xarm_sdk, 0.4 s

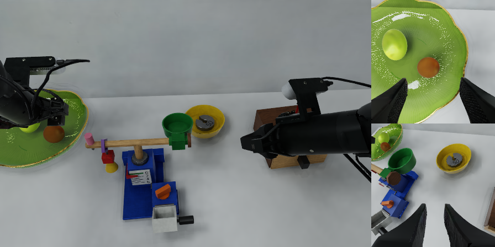R 363 -93 122, 49 59 -64, 49 -80 -35, 22. L 457 313 101, 49 2 -87, 3 -100 -1, 66. Camera 8 25 540, 69 0 -72, -3 -100 -3
right.set_servo_cartesian([363.0, -93.1, 122.2, -151.2, -42.9, 10.9])
right.set_gripper_position(190)
left.set_servo_cartesian([457.0, 312.8, 101.0, -179.3, -29.5, 1.4])
left.set_gripper_position(561)

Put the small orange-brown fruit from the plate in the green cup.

right.set_servo_cartesian([363.0, -93.1, 122.3, -151.2, -42.9, 10.9])
right.set_gripper_position(202)
left.set_servo_cartesian([459.3, 320.8, 82.4, -180.1, -29.4, 3.0])
